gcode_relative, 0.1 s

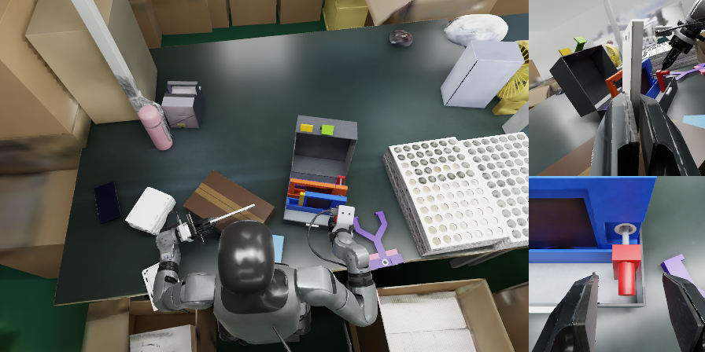R 238 -277 98, 73 -16 -67, -21 -98 0, 45. L 231 130 166, 24 -94 25, -88 -32 -34, 6. Camera -131 -30 1120, 47 0 -88, -5 -100 -2

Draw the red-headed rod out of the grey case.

T1 G91 G1 X3.1 Y-1.4 Z-2.8 A0.0 B0.0 C0.0 S44.0
T2 G91 G1 X0.0 Y0.0 Z0.0 A0.0 B0.0 C0.0 S0.0
